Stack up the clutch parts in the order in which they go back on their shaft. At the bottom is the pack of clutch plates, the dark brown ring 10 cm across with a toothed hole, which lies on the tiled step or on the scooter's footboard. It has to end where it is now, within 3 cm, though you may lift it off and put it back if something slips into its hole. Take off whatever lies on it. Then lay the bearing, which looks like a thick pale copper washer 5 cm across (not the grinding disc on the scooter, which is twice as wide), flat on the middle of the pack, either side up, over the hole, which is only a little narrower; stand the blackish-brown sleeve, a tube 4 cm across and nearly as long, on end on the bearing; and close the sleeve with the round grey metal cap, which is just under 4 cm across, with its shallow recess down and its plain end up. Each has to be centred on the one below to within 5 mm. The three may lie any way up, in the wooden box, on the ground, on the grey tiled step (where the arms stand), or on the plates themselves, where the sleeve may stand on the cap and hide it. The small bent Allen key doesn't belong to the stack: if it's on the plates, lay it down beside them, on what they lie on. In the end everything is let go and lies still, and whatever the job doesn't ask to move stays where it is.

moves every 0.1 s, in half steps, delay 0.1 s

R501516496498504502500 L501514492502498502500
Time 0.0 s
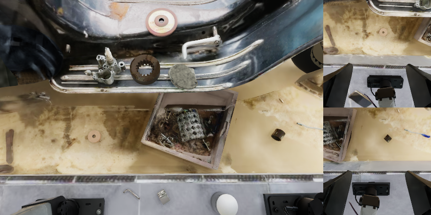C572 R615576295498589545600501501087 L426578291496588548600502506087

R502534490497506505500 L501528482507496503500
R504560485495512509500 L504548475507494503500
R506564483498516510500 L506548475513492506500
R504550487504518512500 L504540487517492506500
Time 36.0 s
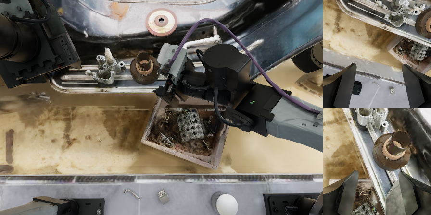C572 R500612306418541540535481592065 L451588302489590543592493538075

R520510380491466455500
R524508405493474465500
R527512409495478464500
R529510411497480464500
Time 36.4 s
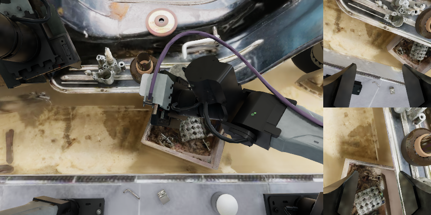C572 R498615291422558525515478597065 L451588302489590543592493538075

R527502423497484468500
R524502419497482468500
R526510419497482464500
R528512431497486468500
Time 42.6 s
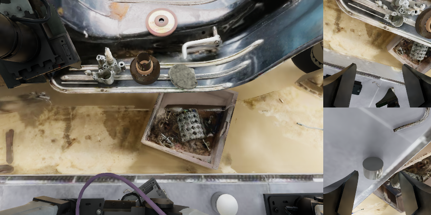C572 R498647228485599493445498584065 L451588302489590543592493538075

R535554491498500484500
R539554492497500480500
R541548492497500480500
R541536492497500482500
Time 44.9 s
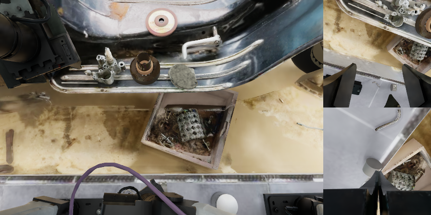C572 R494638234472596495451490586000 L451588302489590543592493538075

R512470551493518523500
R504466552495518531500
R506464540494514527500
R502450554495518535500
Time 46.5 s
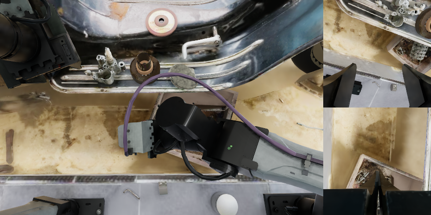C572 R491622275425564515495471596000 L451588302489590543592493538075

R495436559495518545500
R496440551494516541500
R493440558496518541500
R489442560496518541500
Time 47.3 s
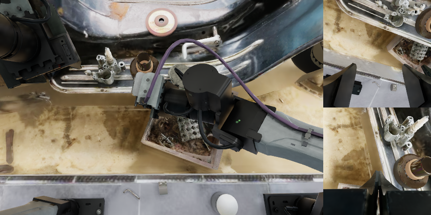C572 R488609294413537532522472593000 L451588302489590543592493538075

R488412597500526555500
R493402598503528558500
R498400597503528560500
R506410592503526558500
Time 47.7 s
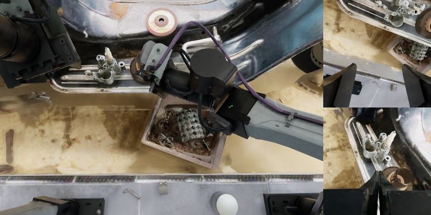C572 R486601309411516543539479589000 L451588302489590543592493538075

R511420587503524558500
R513438561501518544500
R515466548500516538500
R518488540499512535500
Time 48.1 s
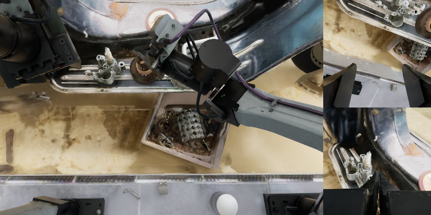C572 R486595320415497552552487585000 L451588302489590543592493538075

R517496534498510529500
R520512527497508521500
R519514517496506515500
R518518509498506510500
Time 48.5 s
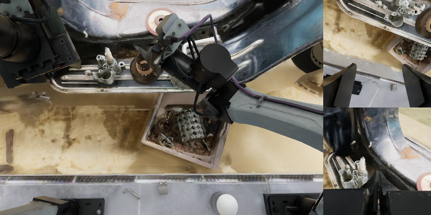C572 R487596324417489554555491583000 L451588302489590543592493538075

R517528508495504507500
R519536507492504503500
R519542505490504503500
R519544505490504501500
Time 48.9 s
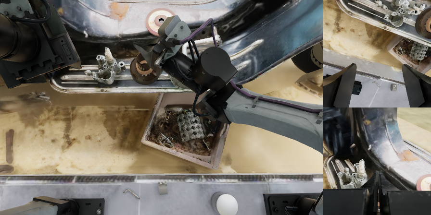C572 R487596324418484554556492582000 L451588302489590543592493538075

R519542505490504501500
R517534504492504501500
R514528502492502501500
R515524504492502501500
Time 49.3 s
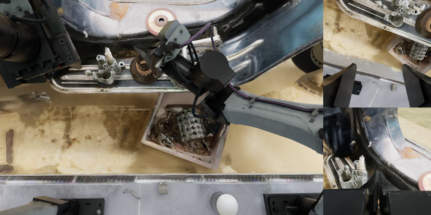C572 R487598324418485554556492583000 L451588302489590543592493538075

R517526504492502501500
R514526502492502501500
R514526502492502501500
R514528502492502501500
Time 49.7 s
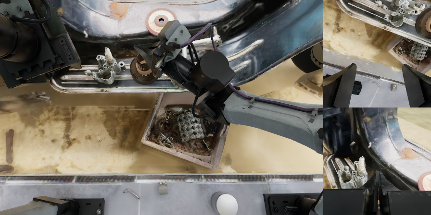C572 R487598324418484554556492582000 L451588302489590543592493538075

R516528502492502499500
R517528504492502499500
R516528502490502500500
R516528502490502500500
R514528502490502500500
R516526502492502499500
R517528504492502499500
R517528504490502500500
R514526502490502500500
R514528502490502500500
R517526504492502499500
R517528504492502499500
R515526504490502500500
R514528502490502500500
R515528504492502499500
R517526504492502499500
R514526502492502499500
R514528502490502500500
R516526502490502500500
R517526504492502499500
R524514496492502501500
R531502491494502503500
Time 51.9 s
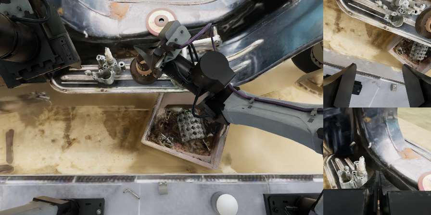C572 R487598324418484554556492582000 L451588302489590543592493538075

R548500469492500499500
R563486450493498495500
R554480429492492485540
R536476420490488477540
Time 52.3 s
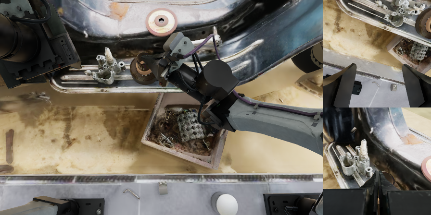C572 R492604320417491555556493583006 L451588302489590543592493538075

R521488438491490479540
R511528428487486468535
R505558414481482456530
R507568396480478446514
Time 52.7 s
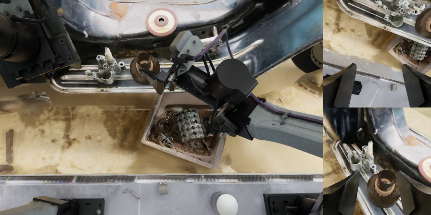C572 R494600313415498553553490584067 L451588302489590543592493538075

R509554387479476444500
R515536415486482460500
R522538418486484458500
R524538416485484456500
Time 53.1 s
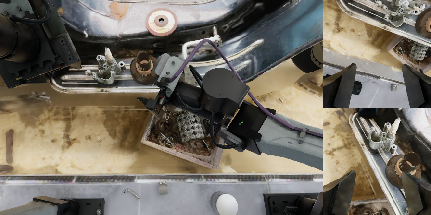C572 R492605301413519545543486589074 L451588302489590543592493538075

R522522428488486463500
R521512422491486465500
R527510423492488463500
R529508435493492469500
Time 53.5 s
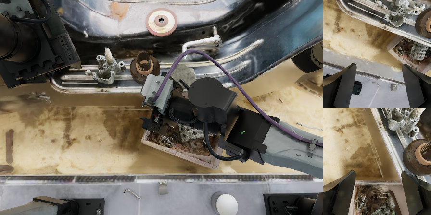C572 R492613289415540535531485594074 L451588302489590543592493538075

R528516433493492465500
R533526434490494461500
R532522441491496465500
R531534437490494461500
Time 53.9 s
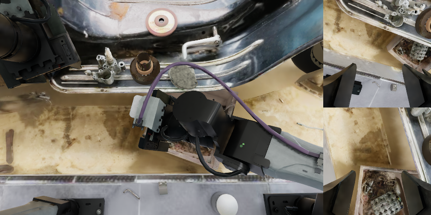C572 R492617279421555528523484596074 L451588302489590543592493538075

R535548434487494455500
R532546443488496459500
R535556434487494455500
R541566425484492448500
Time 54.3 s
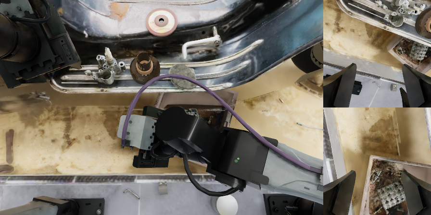C572 R491619271427565523516485597074 L451588302489590543592493538075

R539556437487494453500
R542550431487492451500
R551548424484492448500
R549540436487494453500
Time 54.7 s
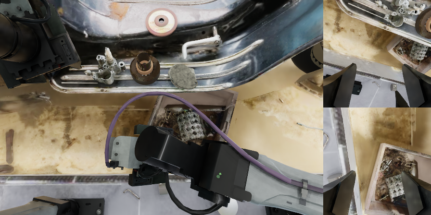C572 R491626260440579514507487599074 L451588302489590543592493538075

R556542429486492449500
R565544423486492446500
R559536438487496451500
R567542431486496449500
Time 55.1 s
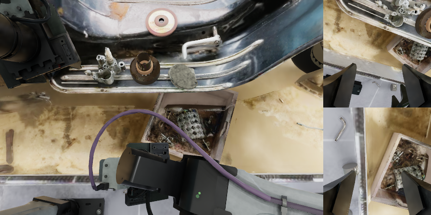C572 R492630249454588506496491600074 L451588302489590543592493538075

R574548430485496444500
R568540443489498451500
R566552454491500457500
R564558468492504463500
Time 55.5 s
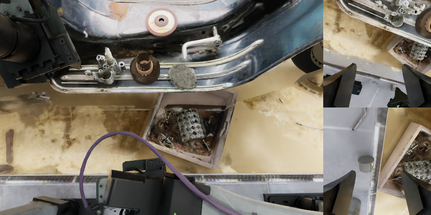C572 R494636240468595500489496599074 L451588302489590543592493538075

R557560475493506465500
R554548480493506469500
R552544484494506473500
R549534487497506478500
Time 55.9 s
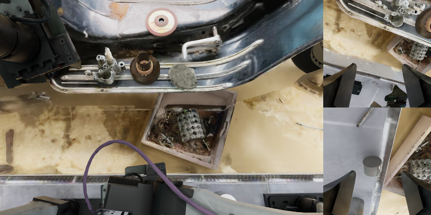C572 R496643237477597499488498599074 L451588302489590543592493538075

R549534489497506478500
R551540488497506478500
R553544488496506476500
R551544488497506478500
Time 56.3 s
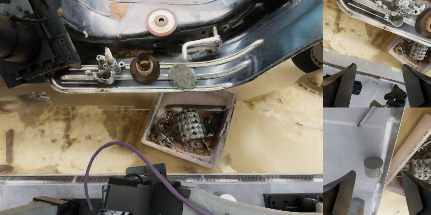C572 R497645237479598498488499599074 L451588302489590543592493538075

R545544489497506480500
R545542489497506482500
R543536491497506482500
R541530492495506482500
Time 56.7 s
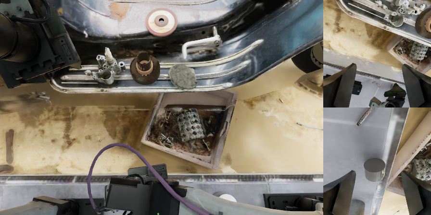C572 R498648237480598498487499599074 L451588302489590543592493538075

R539526490496506484500
R539522490496506484500
R539520490496506484500
R541520490496506484500
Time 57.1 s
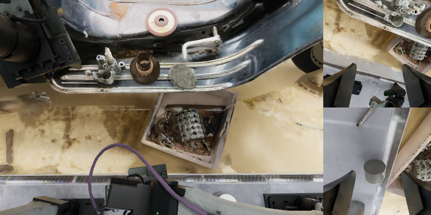C572 R498649237481598498487500599074 L451588302489590543592493538075

R541520492496506484500
R541520492496506484500
R541520492496506484500
R543520491498506484500
R543520491498506484500
R537516492498506484500
R529512494496506488500
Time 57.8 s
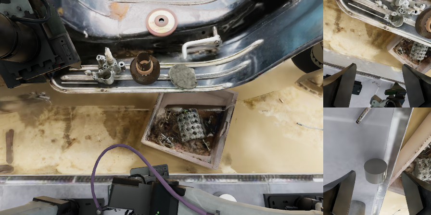C572 R499651236483598498488500599074 L451588302489590543592493538075

R529510492496504488500
R529510492496504488500
R529510494498504488500
R529510494498504488500
R529510494498504488500
R529510494496504488500
R529510494496504488500
R527510494498504488500
R527510494498504488500
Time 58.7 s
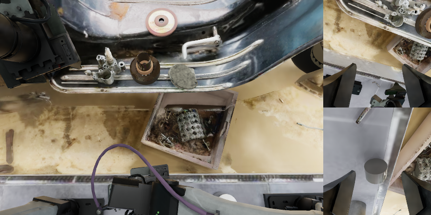C572 R499651236483598498489500599074 L451588302489590543592493538075

R525510494499504490500
R525510494499502490500
R525510494499502490500
R525510494499502490500
R525510494499502490500
R525510494499502490500
R521516493499502490500
R517522491499500490500
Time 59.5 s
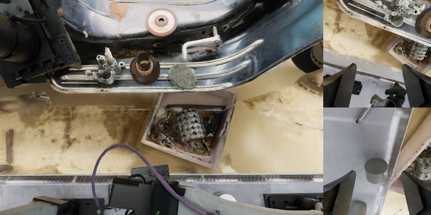C572 R499651236483599498490501599074 L451588302489590543592493538075

R511526492499500492500
R509528493499500492500
R510522497499500494500
R510516497
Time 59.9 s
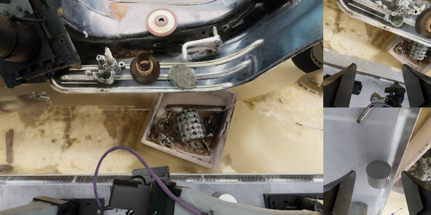C572 R500654235486599497489501599074 L451588302489590543592493538075

R508510499
R508508497
R506506497499502496460
R506506497499502496460
